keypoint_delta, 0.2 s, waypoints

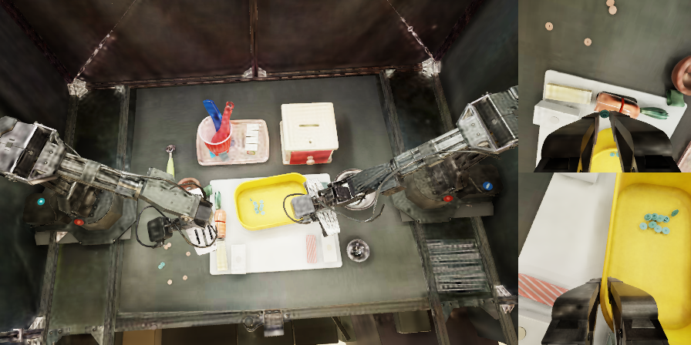R 105 925 220, -53 83 -16, -32 -2 95, 5. L -136 872 184, -2 100 1, -30 -2 95, 10. Camera 976, -1 93 36, 100 1 0

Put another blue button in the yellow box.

R499500499499499506502500496 L547497535504501492497501510
